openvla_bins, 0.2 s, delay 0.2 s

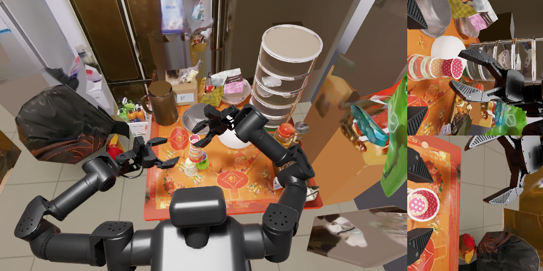R -43 16 1129, -71 44 55, -8 -83 56, 71. L -127 59 1092, 78 -23 58, 55 68 -48, 108. Camera 1224, -2 -57 -82

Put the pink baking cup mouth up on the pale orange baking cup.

141 120 118 128 128 128 168 128 128 128 128 128 128 254
